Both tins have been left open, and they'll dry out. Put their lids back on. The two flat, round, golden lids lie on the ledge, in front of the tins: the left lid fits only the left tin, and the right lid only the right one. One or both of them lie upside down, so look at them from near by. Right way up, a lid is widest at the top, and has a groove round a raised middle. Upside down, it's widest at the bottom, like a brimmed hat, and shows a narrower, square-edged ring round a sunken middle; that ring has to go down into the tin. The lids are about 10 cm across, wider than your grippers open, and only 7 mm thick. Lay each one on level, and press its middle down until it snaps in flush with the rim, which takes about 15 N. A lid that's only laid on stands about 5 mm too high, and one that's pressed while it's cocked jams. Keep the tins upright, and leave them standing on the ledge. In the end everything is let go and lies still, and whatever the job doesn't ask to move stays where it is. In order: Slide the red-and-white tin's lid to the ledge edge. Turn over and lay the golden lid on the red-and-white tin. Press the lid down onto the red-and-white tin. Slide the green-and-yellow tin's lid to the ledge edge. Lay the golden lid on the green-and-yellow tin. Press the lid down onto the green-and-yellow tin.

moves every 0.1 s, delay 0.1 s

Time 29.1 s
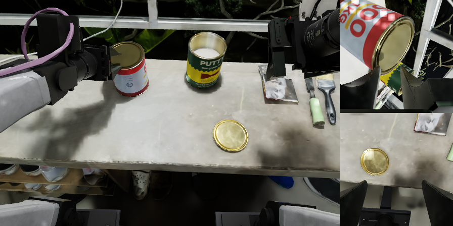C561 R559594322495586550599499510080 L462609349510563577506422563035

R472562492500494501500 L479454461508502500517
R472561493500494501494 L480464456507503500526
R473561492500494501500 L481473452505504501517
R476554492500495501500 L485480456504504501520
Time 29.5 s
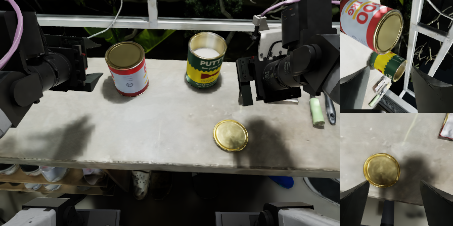C561 R550615322490585551598500519074 L454597336508559580504419559068

R479547492499496501500 L488482462504504501511
R485534494 L493487473503505500510
R489527494498498500500 L496490480503505500505
R495517495 L500494489502505500500
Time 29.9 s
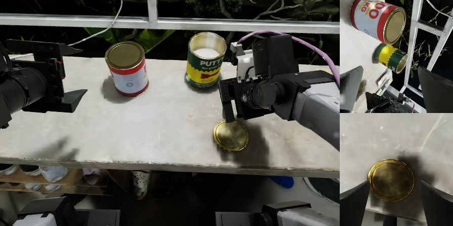C561 R543629321486584552597501524073 L449592324508558581504419558085

R497510496 L502494493502505501500
R498506497 L502495496502504501500
R498505497 L501495497503503501500
R498506497 L501494498503502501500
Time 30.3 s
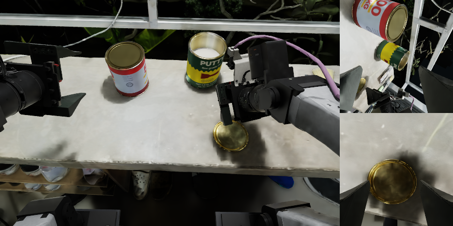C561 R543631320486585551597501525073 L449592323510559580505419558087

R498506497 L501494498502502501500
R499505497 L501495498
R500502498 L500496499
L500496499
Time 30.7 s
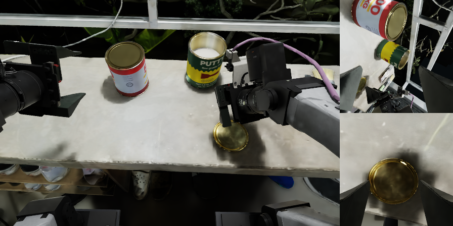C561 R542632320486585551597501525073 L449591322511558581507418557087

L500497499
L500497500
L500498500
L500498501
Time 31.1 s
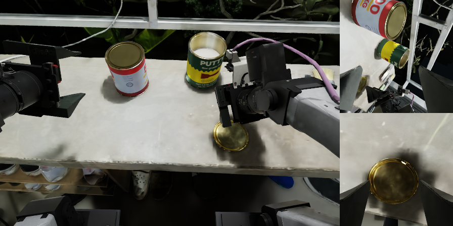C561 R542632320486585550597501525073 L449591322511557581507418557087

L500498501
L500498501
L499498501
L500498501
L500498501
L500498501
R497510509 L500498501
R494520517 L500498501
R493527518
R494528514
R497521508
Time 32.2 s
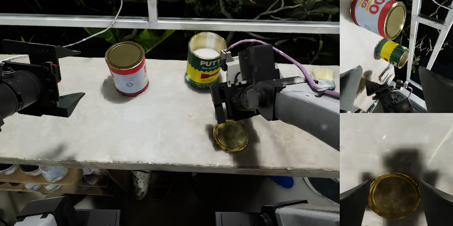C561 R540638325486585551597501526073 L449591322511557581507418557087

R499517504
R500514500
R500514500
R501510494
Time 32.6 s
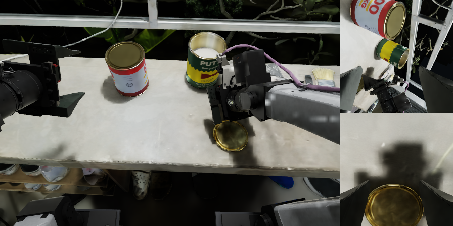C561 R540644327486585551597501525073 L449591322511557581507418557087

R502506490
R501503482497499499500
R499500476496497499500
R498500468493496498500
